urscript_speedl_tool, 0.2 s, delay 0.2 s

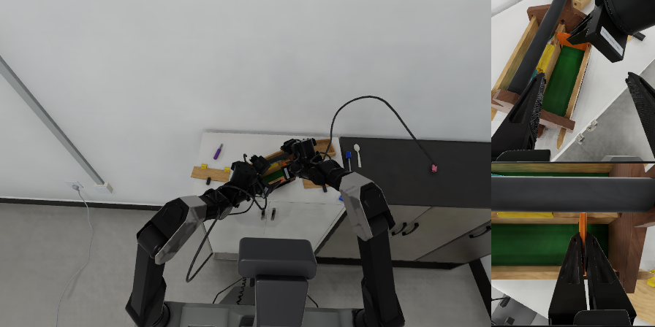R 155 851 563, -30 76 58, 89 -1 47, 5. L 81 779 480, 64 44 63, 71 -1 -71, 69. Camera 927, 0 83 56, 100 0 0

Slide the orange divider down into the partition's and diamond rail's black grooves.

speedl(in_tool([-0.010, 0.001, 0.015, 0.00, 0.00, 0.00]), a=5) # right
rq_move(248) # right
speedl(in_tool([0.000, 0.000, 0.000, 0.00, 0.00, 0.00]), a=5) # left
rq_move(87) # left
